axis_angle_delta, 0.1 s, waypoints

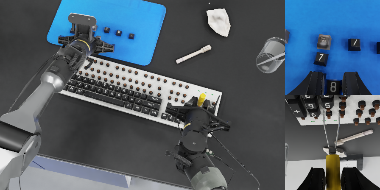R 457 -119 117, 79 -6 -61, 8 100 0, 13. L 621 228 49, 70 3 -72, 3 -100 -2, 16. Camera 114 -38 990, 36 8 -93, 21 -98 0

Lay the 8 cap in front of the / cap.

right position: 0.0 0.0 0.0; rotation: -0.43 -0.83 0.35 0.3; gripper: 0.0
left position: 1.8 -1.7 2.4; rotation: 0.12 -0.74 -0.66 8.6; gripper: 0.0
